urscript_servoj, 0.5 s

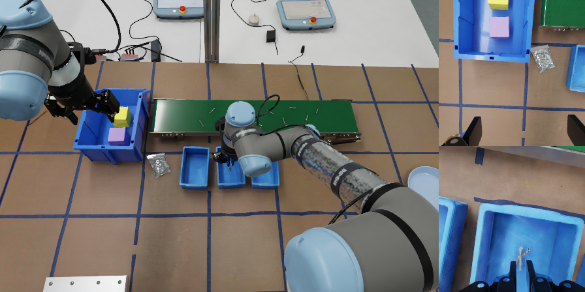R joints 106 -70 109 -130 -88 6, 493 -83 -24, 0 0 -100, 20 -98 0, 13. L joints -87 -85 -89 -96 91 0, 461 277 306, 1 -1 -100, 6 -100 1, 88. Camera 77 -17 915, 46 -3 -89, -1 -100 2
servoj([1.8570, -1.2198, 1.9039, -2.2770, -1.5386, 0.1045]) # right
rq_move(217) # right
servoj([-1.5131, -1.4801, -1.5509, -1.6754, 1.5814, 0.0056]) # left
rq_move(0) # left

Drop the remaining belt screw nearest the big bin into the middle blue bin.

servoj([1.8732, -1.2630, 1.7348, -2.0652, -1.5390, 0.1207]) # right
rq_move(195) # right
